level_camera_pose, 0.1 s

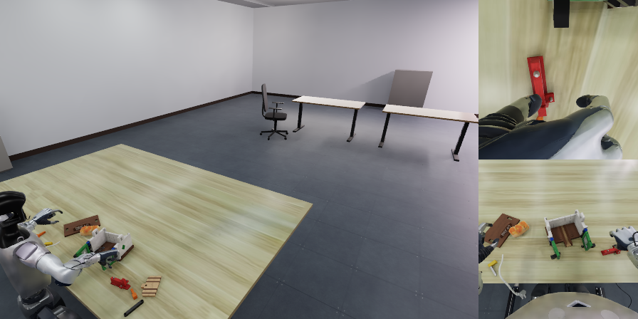R -624 997 967, 19 98 9, 40 -16 90, 35, tips -3 71 136, -1 120 133, -11 81 87, -26 81 86, -39 85 77. L -1023 893 1206, 62 60 50, 22 -75 63, 40, tips 0 71 135, 0 126 135, 12 82 88, 27 82 88, 40 85 79. Camera 1109, 0 41 91, 100 0 0
R344749492519598509540484590035t500500500i500500500m500500500r500500500l500500500 L244723551562560550522425563040t500500500i500500500m500500500r500500500l500500500

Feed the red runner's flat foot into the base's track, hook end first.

R342755491522598501537491592033 L244723551562560550522425563045t500501500i500499500
